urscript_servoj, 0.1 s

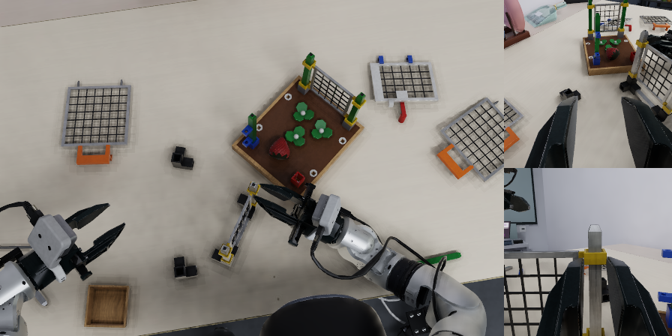R joints -36 -34 64 17 50 -47 16, 287 28 113, 45 83 32, 88 -47 -1, 16. L joints -34 110 -70 3 -100 -38 -64, 253 248 174, 58 -76 -28, -80 -60 0, 33. Camera 81 62 938, 29 -2 -96, -8 -100 0
servoj([-0.6224, -0.5903, 1.1140, 0.2976, 0.8803, -0.8218, 0.2864]) # right
rq_move(206) # right
servoj([-0.5894, 1.9145, -1.2240, 0.0442, -1.7479, -0.6614, -1.1112]) # left
rq_move(153) # left

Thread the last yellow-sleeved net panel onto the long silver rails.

servoj([-0.6226, -0.5831, 1.1234, 0.3084, 0.8892, -0.8205, 0.3067]) # right
rq_move(255) # right
rq_move(151) # left
